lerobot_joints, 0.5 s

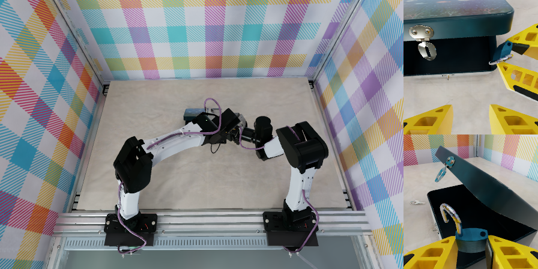R joints 18 114 38 62 -45 -12, 378 -69 104, 45 87 -17, 89 -46 3, 24. L joints -53 111 93 -50 -25 -45, 320 -18 151, 55 -2 -84, -6 -100 -1, 31. Camera -165 9 966, 51 2 -86, -1 -100 -3
{"right_j1.pos": 17.8, "right_j2.pos": 113.7, "right_j3.pos": 38.0, "right_j4.pos": 61.5, "right_j5.pos": -44.9, "right_j6.pos": -11.8, "right_grip.pos": 26, "left_j1.pos": -53.4, "left_j2.pos": 111.1, "left_j3.pos": 93.2, "left_j4.pos": -50.2, "left_j5.pos": -25.4, "left_j6.pos": -45.3, "left_grip.pos": 33}

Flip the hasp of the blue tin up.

{"right_j1.pos": 20.4, "right_j2.pos": 119.5, "right_j3.pos": 41.6, "right_j4.pos": 62.0, "right_j5.pos": -42.3, "right_j6.pos": -10.7, "right_grip.pos": 8, "left_j1.pos": -53.6, "left_j2.pos": 110.2, "left_j3.pos": 92.2, "left_j4.pos": -49.9, "left_j5.pos": -27.9, "left_j6.pos": -47.3, "left_grip.pos": 34}
